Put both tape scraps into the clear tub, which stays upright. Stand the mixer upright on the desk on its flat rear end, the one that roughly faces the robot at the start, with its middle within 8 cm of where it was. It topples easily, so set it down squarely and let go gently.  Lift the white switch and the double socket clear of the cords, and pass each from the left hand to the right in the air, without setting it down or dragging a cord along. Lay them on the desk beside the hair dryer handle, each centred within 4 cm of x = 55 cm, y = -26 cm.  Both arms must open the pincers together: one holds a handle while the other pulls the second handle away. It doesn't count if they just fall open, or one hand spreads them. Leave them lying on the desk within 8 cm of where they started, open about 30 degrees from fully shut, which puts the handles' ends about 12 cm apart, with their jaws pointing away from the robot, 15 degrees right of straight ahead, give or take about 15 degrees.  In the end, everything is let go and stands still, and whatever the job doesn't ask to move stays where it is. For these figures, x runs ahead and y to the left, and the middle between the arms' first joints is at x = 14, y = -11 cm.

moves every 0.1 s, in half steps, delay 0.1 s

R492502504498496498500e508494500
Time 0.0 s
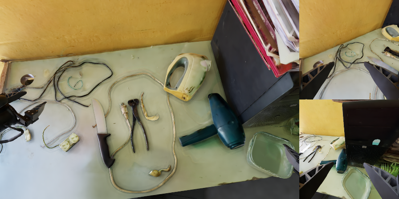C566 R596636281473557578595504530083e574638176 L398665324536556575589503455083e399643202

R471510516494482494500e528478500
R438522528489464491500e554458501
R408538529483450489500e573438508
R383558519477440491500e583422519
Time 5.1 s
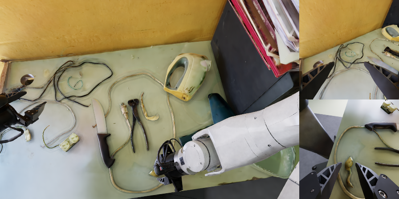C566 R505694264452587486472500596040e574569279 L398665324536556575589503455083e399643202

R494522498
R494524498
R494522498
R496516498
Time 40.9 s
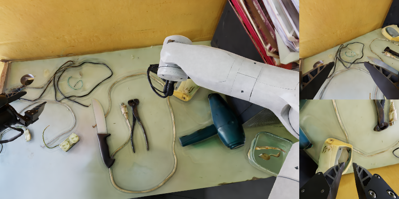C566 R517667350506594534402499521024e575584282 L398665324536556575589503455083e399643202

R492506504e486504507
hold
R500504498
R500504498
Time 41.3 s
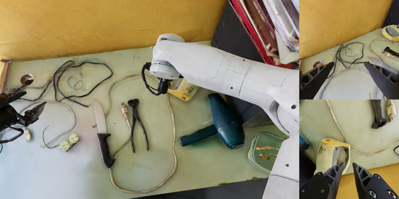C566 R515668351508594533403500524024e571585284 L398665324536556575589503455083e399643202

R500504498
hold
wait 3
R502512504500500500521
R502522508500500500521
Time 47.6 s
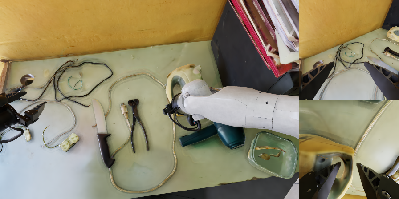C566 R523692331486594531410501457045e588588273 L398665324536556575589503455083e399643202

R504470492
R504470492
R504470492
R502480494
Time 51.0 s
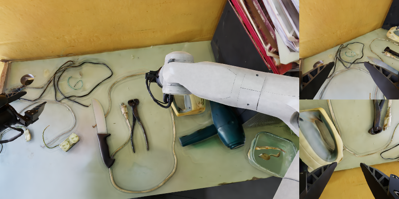C566 R512669349493589545401490504065e578584280 L398665324536556575589503455083e399643202

R533490550498554504500e467502520
R541488554494574506500e453504525
R542490538488586507500e445506527
R529494512481588509500e441506525
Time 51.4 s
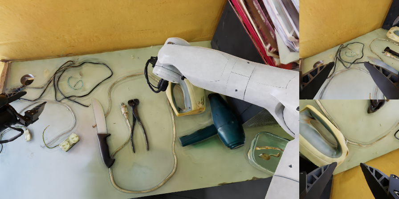C566 R519668357509591541412488546065e571585284 L398665324536556575589503455083e399643202

R510496491479578511500e445506521
R497496480481562509500e457506515
R493496482486538507500e473504510
R496498494494514502500e488502503
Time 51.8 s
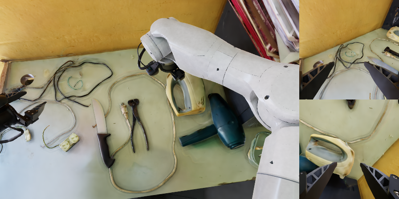C566 R521667354519596519447493585065e562586288 L398665324536556575589503455083e399643202

hold
hold
hold
hold
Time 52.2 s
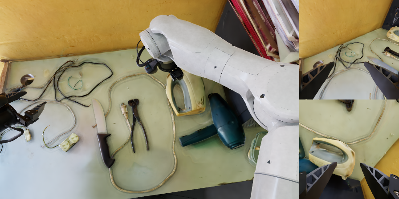C566 R520667354519597517450495587065e560586288 L398665324536556575589503455083e399643202

R502510504
R504522506
R504530504500498500500
R504526502
R506526502
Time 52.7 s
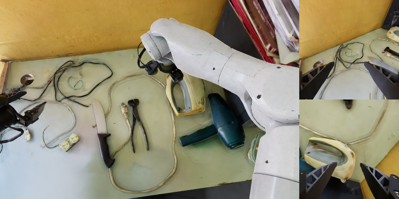C566 R521671355519597517450494586065e560588288 L398665324536556575589503455083e399643202

R506528504e494498502
R506530504e492498502
R510524507502498498500
R506520506
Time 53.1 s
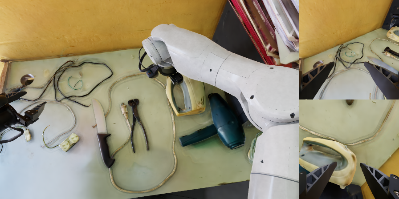C566 R522676356519597518449494586065e559589289 L398665324536556575589503455083e399643202

R506524502
R506526504
R508530504
R508530506
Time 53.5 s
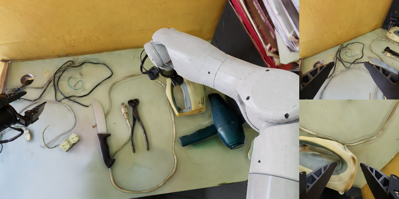C566 R522681356519597518449494586065e558592289 L398665324536556575589503455083e399643202

R506522504
R506522504
R506526506
R508532504
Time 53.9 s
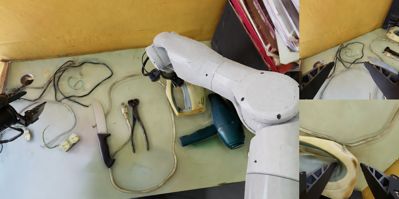C566 R523686357519597518449494586065e557595289 L398665324536556575589503455083e399643202

R506524502
R506522504
R506524506
R506518502500500500460
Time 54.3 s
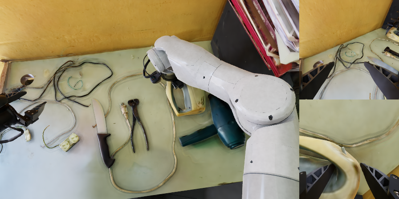C566 R524691358519597518449494586065e556598289 L398665324536556575589503455083e399643202

R502506500500500500460
R502500500500500500460
R502500500500500500460
R502500500500500500460
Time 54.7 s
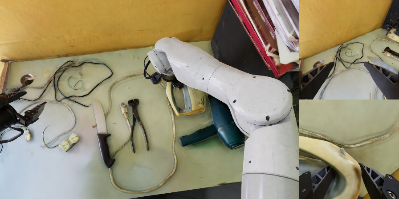C566 R525692358518597518449494586054e556599289 L398665324536556575589503455083e399643202

R502490500
R502480500
R502470502
R500464506
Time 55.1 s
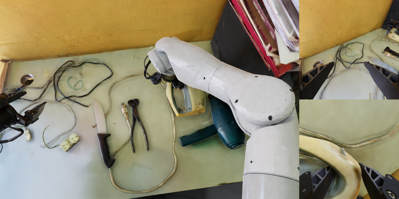C566 R525691357518597517448495585053e556598289 L398665324536556575589503455083e399643202

R500458508
R500458508
R500458508
R500458508
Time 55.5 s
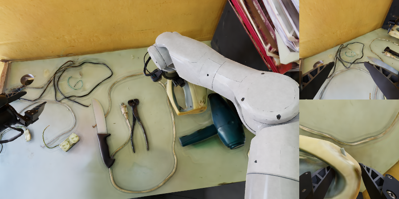C566 R525685357518597517448495585053e558594289 L398665324536556575589503455083e399643202

R500464508
R500476508
R500486506
R500490504
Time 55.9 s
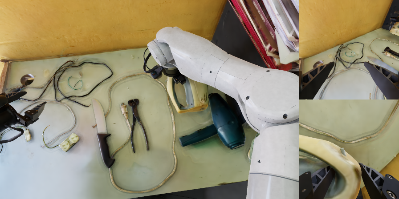C566 R525681358518597517448494585053e558592289 L398665324536556575589503455083e399643202

R502488506
R502488506
R500488506
R500494504
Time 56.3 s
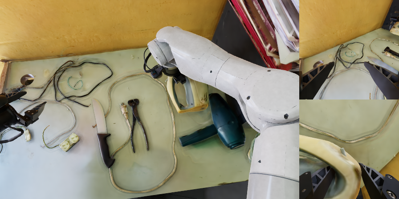C566 R525681358518597518449494586053e559592289 L398665324536556575589503455083e399643202

R500496502
hold
hold
hold
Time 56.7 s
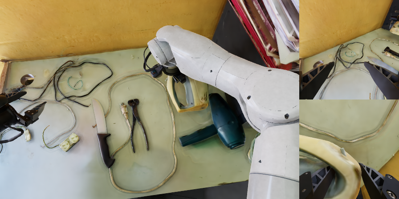C566 R525680358518597518449494586053e559591289 L398665324536556575589503455083e399643202

hold
R498502500e500504500
R494506498504502502490e510516497
R488512497510504503490e522532493
R482514495516506507490e533544488
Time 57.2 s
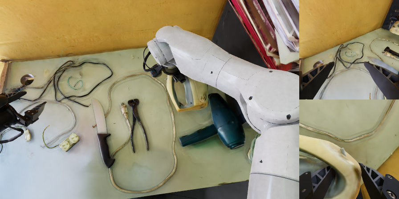C566 R525680359519596521450491586053e560593288 L398665324536556575589503455083e399643202

R476504501523510513490e539552482
R483486511529514514490e545556477
R493468520535518516490e544558471
R505454524537522518490e544556467
